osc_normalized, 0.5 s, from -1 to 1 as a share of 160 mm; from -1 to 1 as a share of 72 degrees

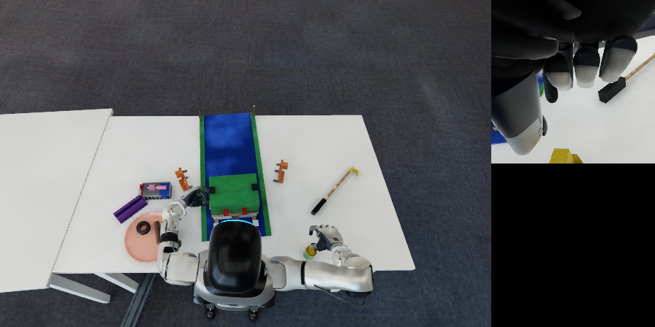R 160 -259 107, -2 39 -92, -100 -9 -2, 28, tips -12 -78 125, -13 -118 124, -1 -83 78, 13 -85 73, 29 -88 66. L 310 110 50, -3 -96 -28, 100 -3 0, 0, tips 24 85 127, 20 97 126, 19 80 82, 32 83 74, 44 86 63. Camera -161 -29 1119, 51 1 -86, 5 -100 2

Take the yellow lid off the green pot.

[-0.015, -0.012, -0.008, 0.000, 0.000, 0.000, 0.25, 0.000, 0.000, 0.000, 0.000, 0.000, 0.000, 0.000, 0.000, 0.000, 0.000, 0.000, 0.000, 0.000, 0.000, 0.000, 0.000, 0.000, 0.000, -0.001, -0.002, 0.001, 1.00, 0.000, 0.000, 0.000, 0.000, 0.000, 0.000, 0.000, 0.000, 0.000, 0.000, 0.000, 0.000, 0.000, 0.000, 0.000]
